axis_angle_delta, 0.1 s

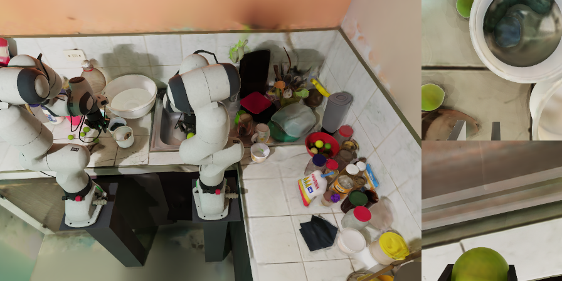R 290 -210 111, -19 4 -98, -22 -97 0, 44. L 363 286 105, 0 -2 -100, 0 -100 2, 25. Camera -599 -267 1189, 62 -3 -78, -5 -100 0

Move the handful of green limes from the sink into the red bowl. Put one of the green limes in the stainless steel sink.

right position: 1.0 -4.8 3.2; rotation: -0.15 -0.61 0.78 1.5; gripper: 0.4
left position: 0.4 2.8 -1.5; rotation: 0.50 0.05 -0.87 1.2; gripper: 5.7
